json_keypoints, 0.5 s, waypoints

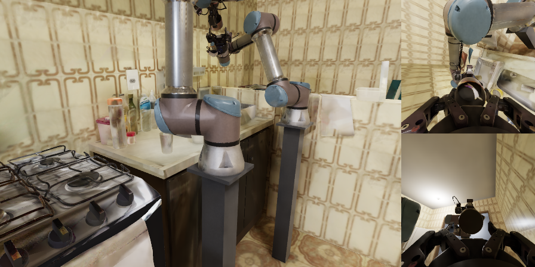R 440 -230 734, -30 76 58, 93 37 0, 87. L 423 -189 767, 30 -76 -58, -22 54 -81, 76. Camera -404 1016 546, 59 -76 -28, -79 -61 0
{"right": {"points": [476.3, -321.9, 664.9, 390.4, -250.1, 733.9, 490.4, -210.9, 733.9]}, "left": {"points": [387.1, -97.9, 836.6, 412.5, -163.1, 728.0, 433.6, -214.3, 805.8]}}

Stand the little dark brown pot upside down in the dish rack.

{"right": {"points": [463.5, -285.4, 690.7, 379.0, -213.3, 759.6, 475.1, -175.2, 759.9]}, "left": {"points": [387.1, -97.9, 836.3, 416.9, -173.7, 743.7, 429.3, -203.8, 789.3]}}
